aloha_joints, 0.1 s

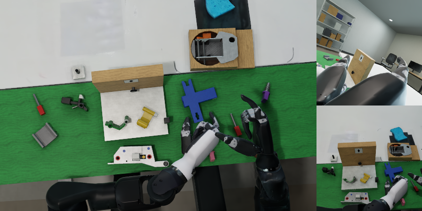R joints -3 -8 -2 -14 9 -13 7, 397 -147 203, 38 89 26, 77 -46 44, 92, tips 6 74 176, 8 181 182, -6 94 121, -25 98 124, -43 98 120. L joints -42 12 -76 -7 122 0 -36, 421 -93 26, 85 17 -49, 21 -98 3, 52, tips 4 105 165, 5 180 167, 14 113 108, 34 116 106, 51 119 104. Camera 306 23 1218, 13 -1 -99, -5 -100 0
[-0.740, 0.207, -1.331, -0.114, 2.137, -0.005, -0.632, 0.56, 0.004, 0.105, 0.165, 0.005, 0.180, 0.167, 0.014, 0.113, 0.108, 0.034, 0.116, 0.106, 0.051, 0.119, 0.104, -0.047, -0.139, -0.032, -0.249, 0.158, -0.222, 0.120, 1.00, 0.006, 0.074, 0.176, 0.008, 0.181, 0.182, -0.006, 0.094, 0.121, -0.025, 0.098, 0.124, -0.043, 0.098, 0.120]

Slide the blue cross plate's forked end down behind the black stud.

[-0.735, 0.208, -1.334, -0.107, 2.138, 0.001, -0.621, 0.54, 0.004, 0.105, 0.165, 0.005, 0.180, 0.167, 0.014, 0.113, 0.108, 0.034, 0.116, 0.106, 0.051, 0.119, 0.104, -0.047, -0.139, -0.032, -0.249, 0.158, -0.222, 0.120, 1.00, 0.006, 0.074, 0.176, 0.008, 0.181, 0.182, -0.006, 0.094, 0.121, -0.025, 0.098, 0.124, -0.043, 0.098, 0.120]
